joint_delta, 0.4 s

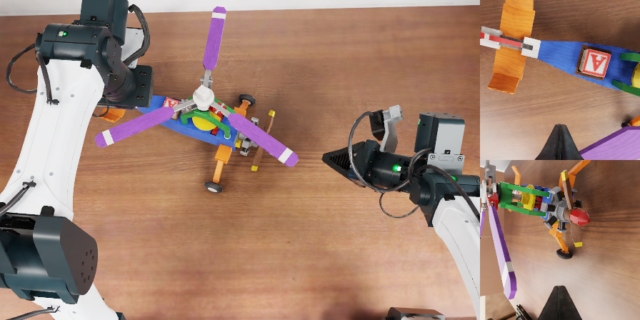R joints -5 75 42 -23 -52 26, 301 -140 173, 42 76 -49, 0 -54 -84, 0. L joints -7 108 106 -73 -1 0, 411 202 211, 26 -2 -96, -11 -99 -1, 0. Camera 24 20 904, 36 0 -93, -3 -100 -1

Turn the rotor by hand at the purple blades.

L490437355579503498500
